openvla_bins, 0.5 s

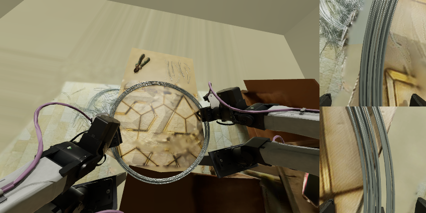R 240 29 564, -24 0 97, 95 -22 23, 66. L -224 120 456, -24 -3 97, 95 -20 23, 65. Camera 504, 11 -47 -88

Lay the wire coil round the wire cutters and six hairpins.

127 129 134 128 128 129 183 127 129 134 128 128 128 183
